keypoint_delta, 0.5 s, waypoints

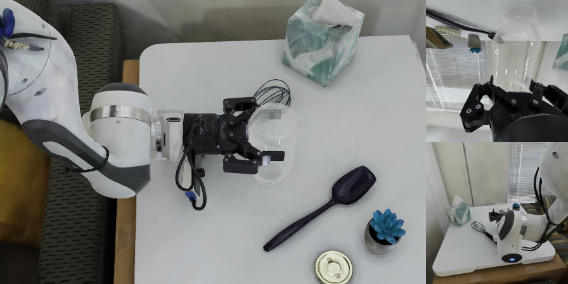R 121 871 618, 100 0 -1, 1 1 100, 84. Camera 1002, 0 82 57, 100 0 0

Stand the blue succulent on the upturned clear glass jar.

R500500499500500495500499504
